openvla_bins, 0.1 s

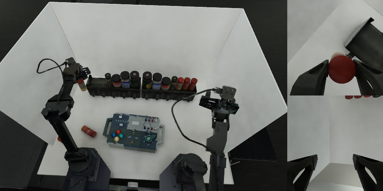R 344 -10 759, 29 -60 75, -95 -26 17, 66. L -425 -101 1087, -24 28 93, 82 -46 35, 41. Camera 1096, 0 -54 -84

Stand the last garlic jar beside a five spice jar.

128 128 128 128 128 128 255 135 120 129 127 145 152 0
